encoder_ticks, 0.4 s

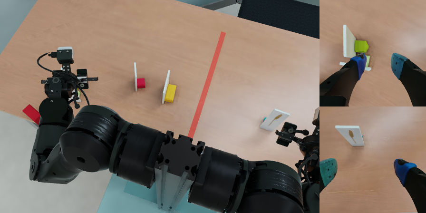R joints -24 36 25 119 43 -1 -61, 255 -292 221, 64 -2 -77, -3 -100 0, 74. L joints 19 -33 -28 91 -36 1 48, 246 410 147, 57 28 -78, 40 -92 -3, 32. Camera -108 -5 970, 38 13 -92, 33 -95 0
1772,2454,2335,3403,2538,2037,1351,74,2263,1669,1728,3081,1638,2062,2596,32

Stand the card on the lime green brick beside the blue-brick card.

1772,2454,2335,3403,2538,2037,1351,74,2273,1648,1687,3002,1622,2011,2550,33
